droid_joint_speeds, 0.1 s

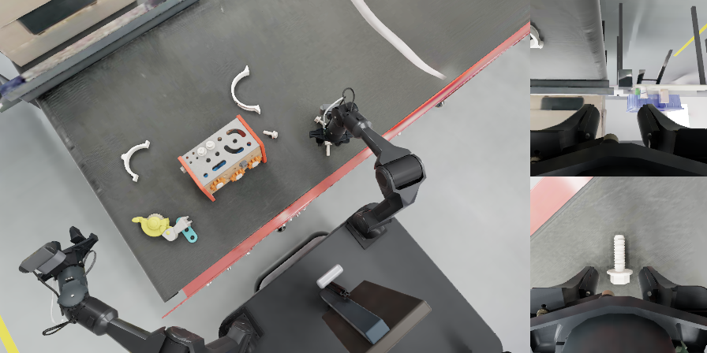R joints -16 102 -65 0 60 22, 296 -375 26, -3 2 -100, 64 77 0, 43. L joints 32 109 -92 -52 31 61, 528 460 210, 87 1 -49, -1 100 0, 38. Camera 165 47 1021, 18 -15 -97, -64 -77 1

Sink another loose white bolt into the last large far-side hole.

[0.00, 0.00, 0.00, 0.00, 0.00, 0.00, 0.49, 0.00, 0.00, 0.00, 0.00, 0.00, 0.00, 0.54]
